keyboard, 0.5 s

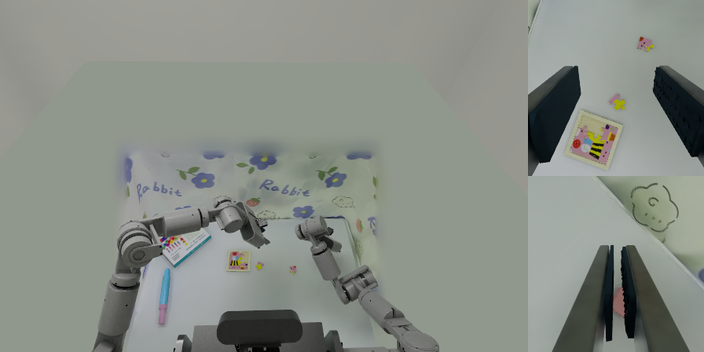R 343 1130 634, 59 75 29, 67 -26 -69, 5. L 24 988 580, 44 88 17, 34 1 -94, 48. Camera 1239, 2 74 68, 100 -2 0

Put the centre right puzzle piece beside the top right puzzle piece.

R> x1 L> a17 f26 w8 q5 j3 x1
